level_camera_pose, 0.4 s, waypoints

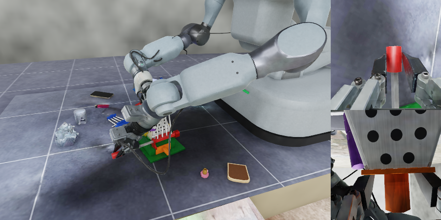R -10 391 692, 44 43 -78, 87 2 50, 56. L -173 488 571, -57 81 13, -46 -44 77, 21. Camera 584, 0 48 88, 100 0 0
R497598423544543422587502550056 L457622393443581513454456577021

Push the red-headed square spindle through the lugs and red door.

R498598423544543421587502550014 L460622395449584518454456577017
